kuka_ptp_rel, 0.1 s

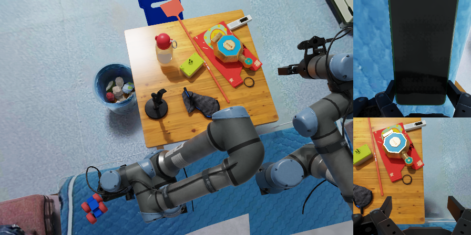R joints -73 -54 -112 -76 82 15, 374 -310 418, 47 1 -88, -1 -100 -1, 88. L joints 8 -46 -156 -72 90 1, 109 416 58, 1 -7 -100, 99 11 0, 79. Camera -18 221 1357, 30 -6 -95, -21 -98 0

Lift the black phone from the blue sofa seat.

L: PTP_REL {A1 0.00, A2 0.68, A3 0.76, A4 -1.44, A5 0.00, A6 0.00}
L: GRIP(65.2)
